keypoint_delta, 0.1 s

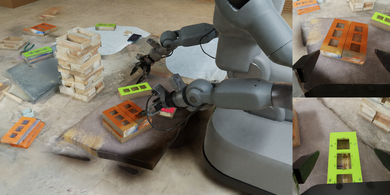R -76 784 1306, -66 70 -26, -37 0 93, 101. L -4 698 929, -65 59 49, 59 -2 81, 101. Camera 927, 0 57 82, 100 0 0

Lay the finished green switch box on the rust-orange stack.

R501503499500501499500501499
